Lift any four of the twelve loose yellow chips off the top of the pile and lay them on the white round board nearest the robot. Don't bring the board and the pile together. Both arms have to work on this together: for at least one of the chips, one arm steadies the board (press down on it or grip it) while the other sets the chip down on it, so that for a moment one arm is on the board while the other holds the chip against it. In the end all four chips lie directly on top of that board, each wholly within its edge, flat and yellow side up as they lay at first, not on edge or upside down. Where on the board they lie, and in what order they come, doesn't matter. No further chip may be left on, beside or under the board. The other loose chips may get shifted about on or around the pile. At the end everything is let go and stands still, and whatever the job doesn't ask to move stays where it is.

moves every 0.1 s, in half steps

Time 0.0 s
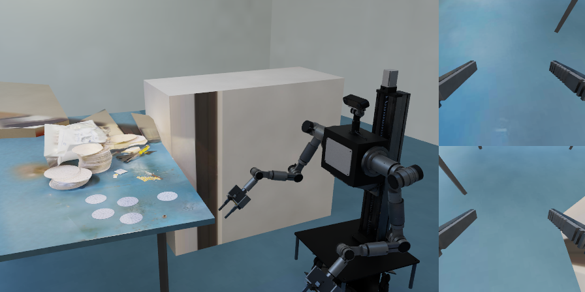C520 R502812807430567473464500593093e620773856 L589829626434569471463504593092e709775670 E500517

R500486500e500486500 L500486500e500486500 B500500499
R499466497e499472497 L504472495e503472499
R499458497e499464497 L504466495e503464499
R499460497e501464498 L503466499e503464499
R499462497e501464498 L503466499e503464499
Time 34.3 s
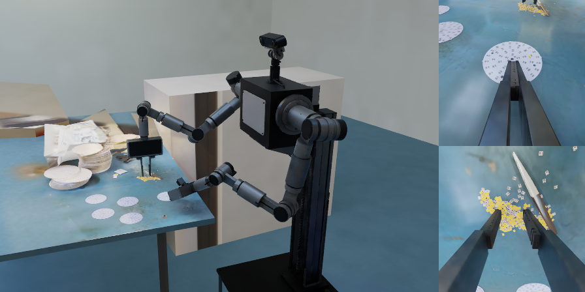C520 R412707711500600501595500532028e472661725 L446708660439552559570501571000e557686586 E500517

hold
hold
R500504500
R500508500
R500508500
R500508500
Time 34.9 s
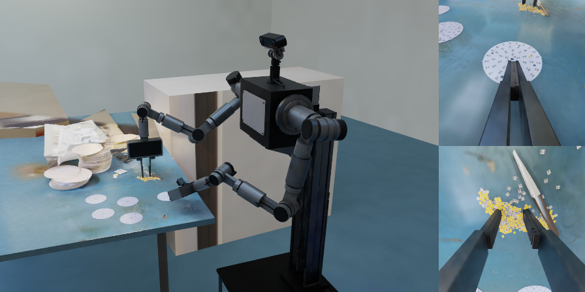C520 R412709711500600501595500532028e473661725 L446708660439552559570501571000e557686586 E500517

R500508500
hold
hold
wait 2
R500498500500500500495
R500498500500500500495
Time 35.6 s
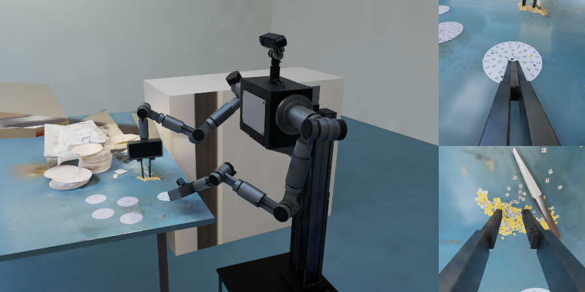C520 R412710711500600501595500532026e473662725 L446708660439552559570501571000e557686586 E500517

R500500500500500500490
R500500500500500500490
R498498499500500500490
R500500500500500500491
R500500500500500500493
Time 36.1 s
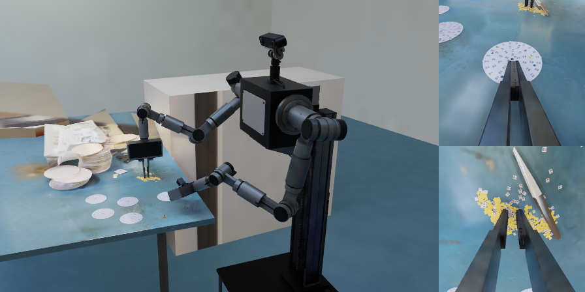C520 R412710711500600501595500532009e473662725 L446708660439552559570501571000e557686586 E500517

R498498499500500500495
R500500500500500500495
R500500500500500500495
hold
hold
hold
R500500500500500500505
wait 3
R500494500500500500509
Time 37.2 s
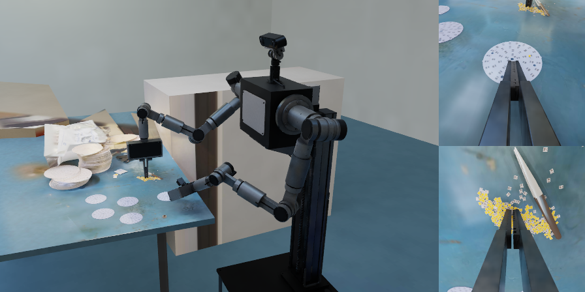C520 R412710711500600501595500532002e473661725 L446708660439552559570501571000e557686586 E500517

R500490500
R502482494
R507478486
R518474462
R529474440
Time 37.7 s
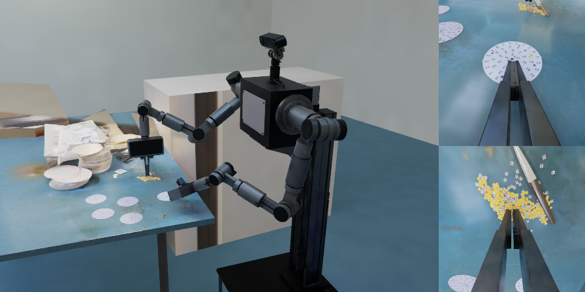C520 R414706708500600501595500532003e473660722 L446708660439552559570501571000e557686586 E500517

R539476418
R544480405
R548486400
R548490400
R543494407
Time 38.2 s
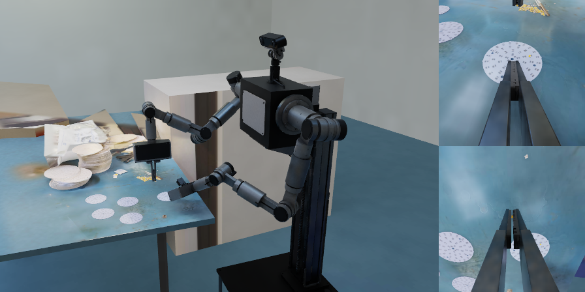C520 R427701681501600500595499532003e481654709 L446708660439552560570501571000e557686586 E500517

R541496413
R538502422
R533504429
R526510441
R523516451
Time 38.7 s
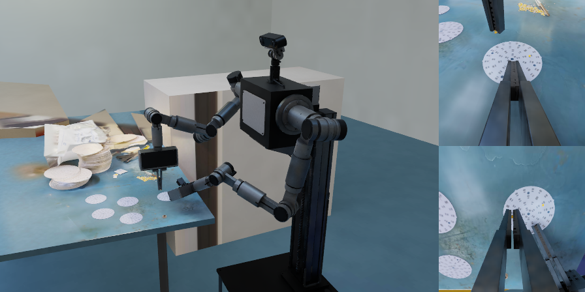C520 R435703663500600500595500532003e487650702 L446708660439552560570501571000e557686586 E500517

R516522470
R508526484
R503522493e497512509
R501518498e494512511
R499510502
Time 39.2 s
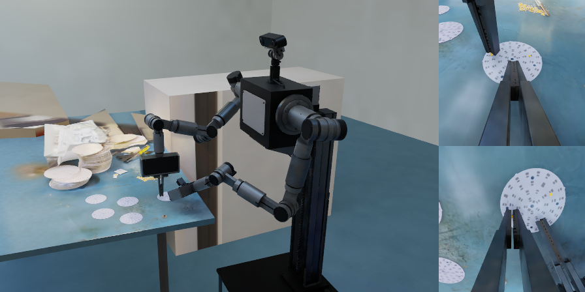C520 R437708659500600500595500532003e487651702 L446708660439552560570501571000e557686586 E500517

hold
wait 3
R497502501
R497506501
R499508502
R500506500
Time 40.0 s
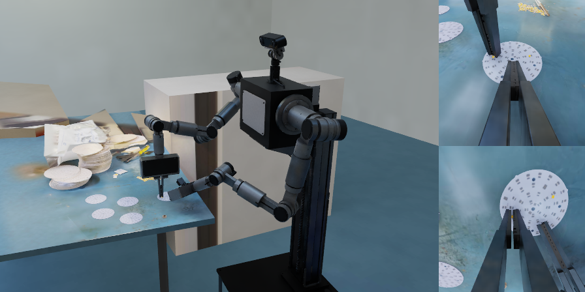C520 R437709660500600501595500532003e487651702 L446708660439552560570501571000e557686586 E500517

hold
R500502500
R500504500
R500502500500500500515
R500496500500500500515
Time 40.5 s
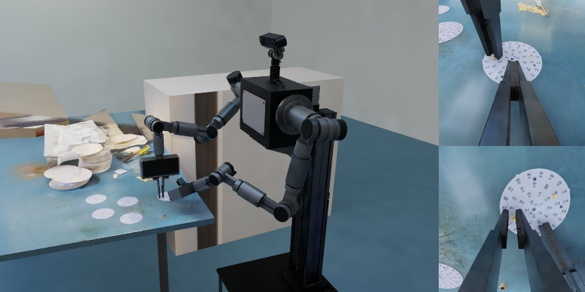C520 R437710660500600501595500532009e487651703 L446708660439552560570501571000e557686586 E500517

R500498500500500500507
hold
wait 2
R499488504
R497478507
R490470526500492500500
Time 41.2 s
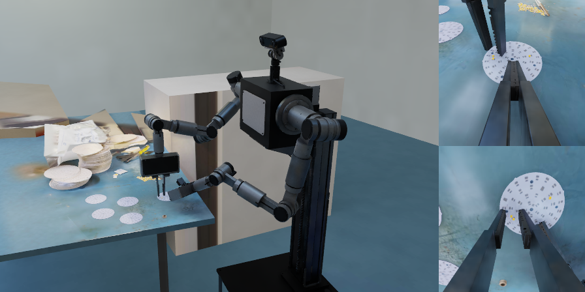C520 R436707661500600500594500533017e486652703 L446708660439552560570501571000e557686586 E500517

R484464543500482500500
R473466567500458500517
R467468584500434500517
R464478596500428500509
R463484599500428500500
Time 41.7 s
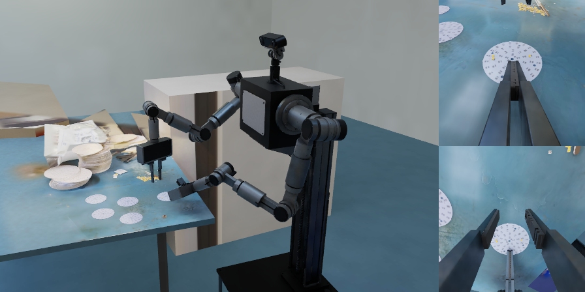C520 R428699681500600500564500576033e479656712 L446708660439552560570501571000e557686586 E500517

R464492596500428500500
R465498589502428501500
R471506579502428501500
R473510571500426500500
R480522554500436500500
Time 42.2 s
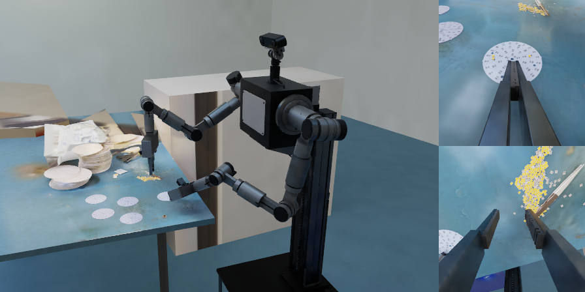C520 R421699701499600500506500600033e470661728 L446708660439552560570501571000e557686586 E500517

R483530545500446500500
R491532524500470500500
R496534511
R501526503
R501518503
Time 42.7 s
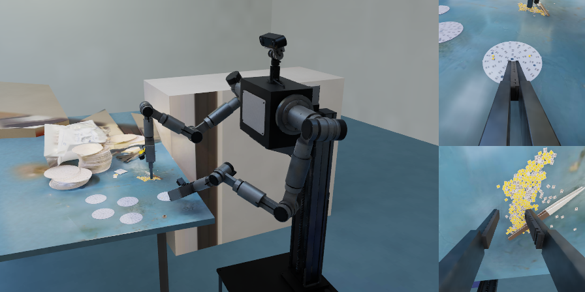C520 R419707707499600500481500598033e470665735 L446708660439552560570501571000e557686586 E500517

R500508500
hold
hold
hold
R500504500
R498508499
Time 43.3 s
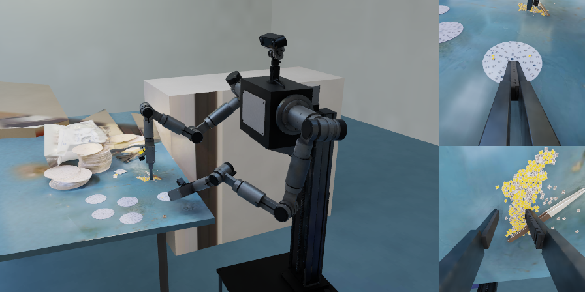C520 R418708707499600500481500598033e470666735 L446708660439552560570501571000e557686586 E500517

R499506502
R500504500
R500506500
R500504500
hold
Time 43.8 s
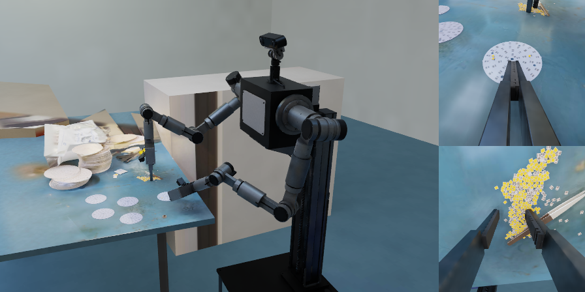C520 R418710707499600500481500598033e471666736 L446708660439552560570501571000e557686586 E500517

hold
hold
R500500500
R500502500
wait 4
R500500500500500500495
R500500500500500500495
R500500500500500500490
R500500500500500500490
R500500500500500500490
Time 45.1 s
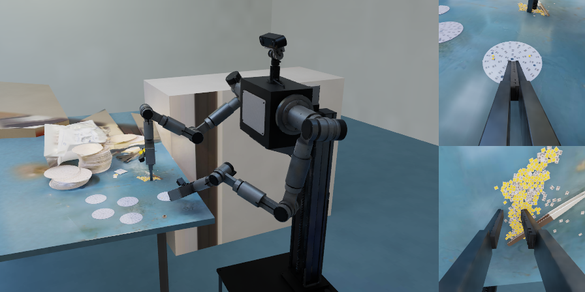C520 R418710707499600500481500598023e471667736 L446708660439552560570501571000e557686586 E500517

R500500500500500500490
R500500500500500500490
R500500500500500500492
R500500500500500500494
R500498500500500500495
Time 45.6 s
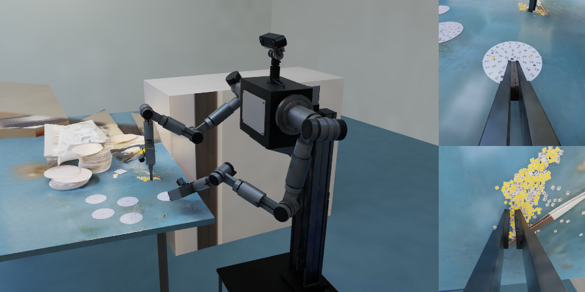C520 R418710707499600500481500598005e471667736 L446708660439552560570501571000e557686586 E500517

R500498500500500500495
hold
hold
hold
R500500500500500500505
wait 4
R500494500500500500509
R500490500
R504484495
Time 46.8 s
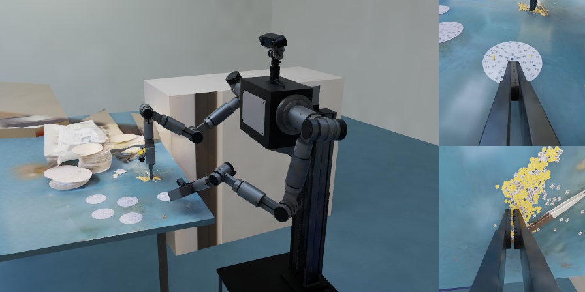C520 R419709706500600500481500598003e471666735 L446708660439552560570501571000e557686586 E500517

R506476489
R521472467
R533470446
R545474425
R551480414
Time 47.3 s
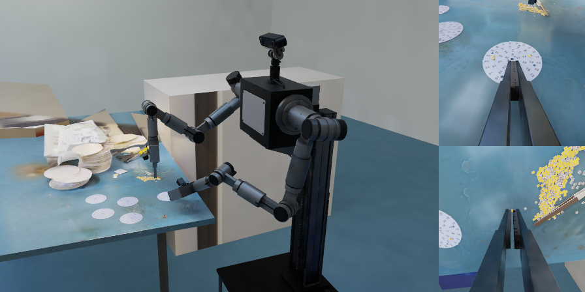C520 R425703696500600500482500598003e472664728 L446708660439552560570501571000e557686586 E500517

R553488415
R549492420
R544498429
R538502437
R532512448
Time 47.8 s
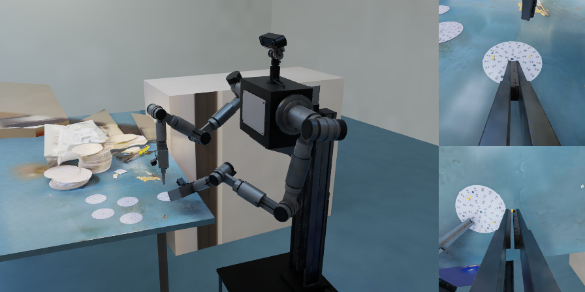C520 R437701676500600500481500598003e480661716 L446708660439552560570501571000e557686586 E500517

R527518457
R519524473
R509528486
R504524495
R501516498e515504495
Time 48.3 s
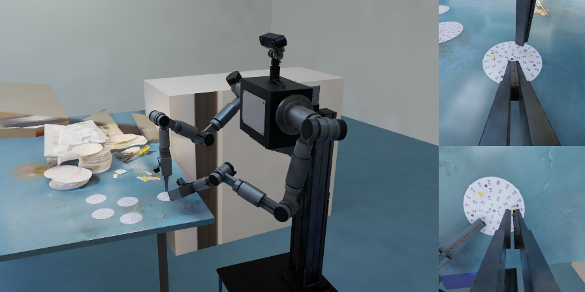C520 R441707670499600500481500598003e484662713 L446708660439552560570501571000e557686586 E500517

R500508500e511502493
hold
hold
hold
R502504501
R503508499
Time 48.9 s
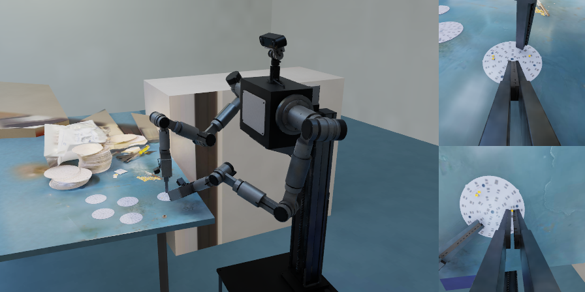C520 R441708670499600500482500598003e485662712 L446708660439552560570501571000e557686586 E500517

R503508499
R502506501
R502504501
R500504500
R500504500
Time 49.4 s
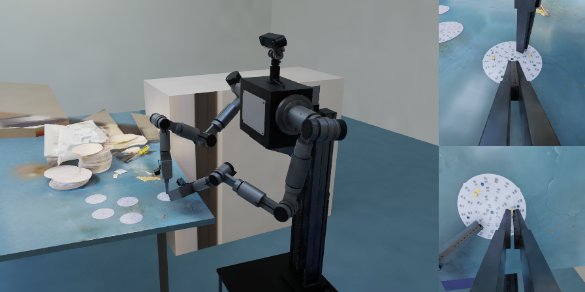C520 R441710670499600500481500598003e486663713 L446708660439552560570501571000e557686586 E500517

R500500500500500500514
R500498500500500500514
R500498500500500500507
hold
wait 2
R500490500 L497490501
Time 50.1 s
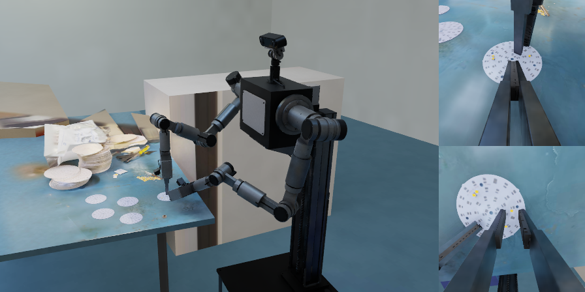C520 R441710670499600500482500598017e486663713 L446708660439552560570501571000e557686586 E500517

R501480498 L497482503
R508462496500500500509 L504468495500500500514
R515448495500500500509 L511454487501500503507
R520450492500500500521 L521454478501500503519
R525456490500500500517 L530460471500500500516
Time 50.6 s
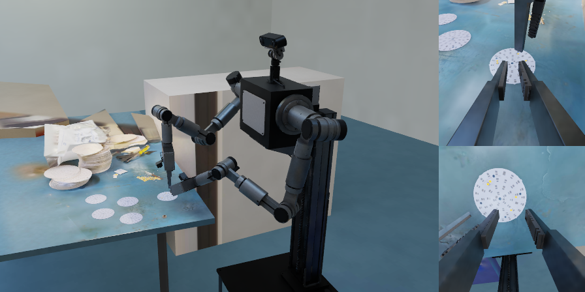C520 R444700669500600500481500598034e485660710 L449701657439552559570501571014e557686584 E500517

R523466489500500500526 L530470471500500500530
R521472491500500500518 L528476472500500500520
R515482495500500500509 L524482477500500500527
R512488496 L518484481502500501517
R507494498 L514490486502500501508
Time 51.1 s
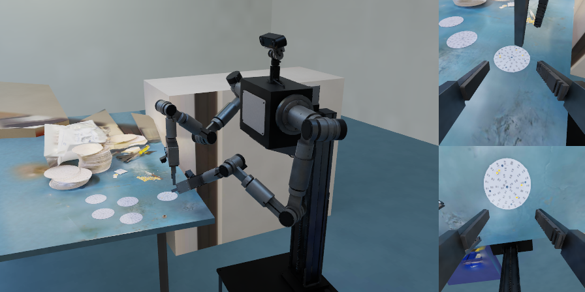C520 R449694667500600500481500598060e486658707 L457695650439552560570501571060e561687579 E500517

L510492491
L504494495
hold
hold
hold
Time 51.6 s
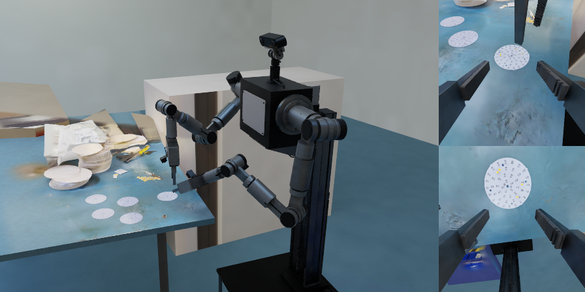C520 R450694667500600500481500598060e486658707 L458694649439552560571501571060e562687578 E500517

hold
hold
hold
hold
hold
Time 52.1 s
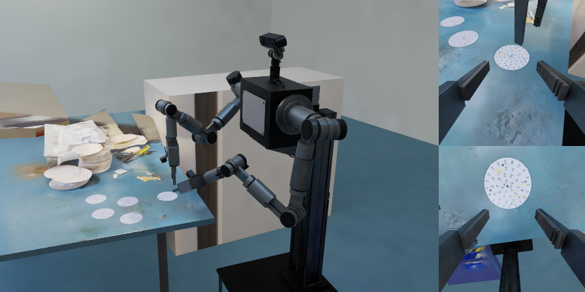C520 R450694667500600500481500598060e486658707 L458694649439552560570501571060e562687578 E500517

hold
hold
hold
hold
hold
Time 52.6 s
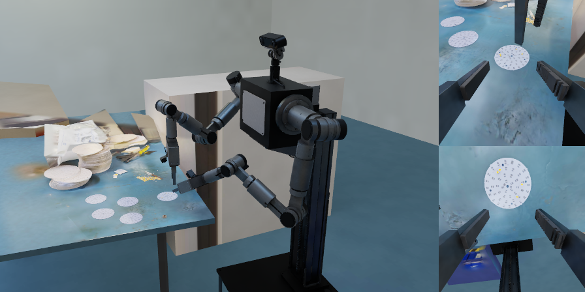C520 R450694667500600500481500598060e486658707 L458694649439552560570501571060e562687578 E500517

done
